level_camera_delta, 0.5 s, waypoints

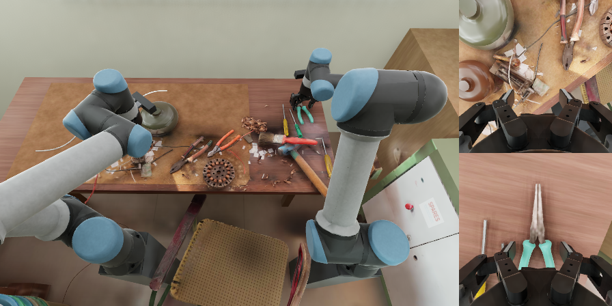R 342 940 795, 0 100 0, 98 0 20, 68. L -316 788 512, 0 100 0, 76 0 -65, 70. Camera 960, 0 86 50, 100 0 0

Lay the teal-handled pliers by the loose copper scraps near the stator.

R501501498500500500500 L500500500500500500501
